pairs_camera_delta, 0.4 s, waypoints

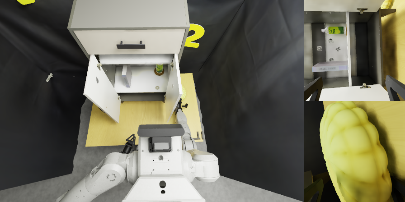R 283 -15 1658, 6 -67 74, -3 74 68, 88. L -152 299 1261, 41 -82 39, -3 42 91, 86. Camera 1607, -1 -33 -94

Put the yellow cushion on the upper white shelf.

R: position x=+2 y=-4 z=-2 rotation rx=-0.1 ry=+0.0 rz=+0.0 grip=-70 | L: position x=+0 y=+0 z=+0 grip=+1
